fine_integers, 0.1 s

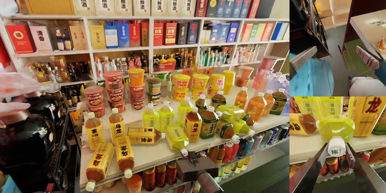R 535 -214 47, 95 10 -31, 11 -99 0, 30. L 505 436 -160, 73 2 -68, 1 -100 -2, 78. Base. Camera 68 0 604, 89 -4 -46, -4 -100 0
53451,-21412,4726,-24880,-1322,-18078,2968,50466,43643,-16004,-28560,25,-12500,7776,0,0,0

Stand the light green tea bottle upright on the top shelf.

53602,-21401,5556,-24956,-1307,-18062,0,50451,43644,-16023,-28565,17,-12486,7767,-1,-1,5
